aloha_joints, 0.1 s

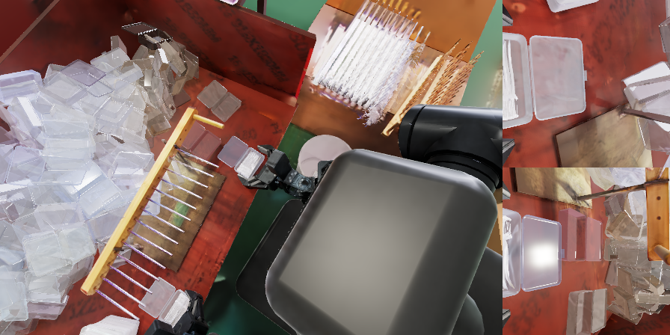R joints 39 -19 22 -123 -10 10 -30, 311 -152 21, 91 -1 -41, -1 -100 0, 98. L joints 29 84 -42 -133 67 -12 46, 247 287 15, 68 -5 -74, -6 -100 1, 99. Camera 171 38 798, 15 -22 -96, -83 -55 0
[0.505, 1.472, -0.738, -2.323, 1.172, -0.212, 0.808, 0.93, 0.688, -0.329, 0.387, -2.143, -0.181, 0.166, -0.516, 0.92]

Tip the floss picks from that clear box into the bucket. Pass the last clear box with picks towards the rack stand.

[0.503, 1.473, -0.737, -2.319, 1.169, -0.216, 0.809, 0.68, 0.686, -0.328, 0.389, -2.139, -0.180, 0.164, -0.517, 0.68]
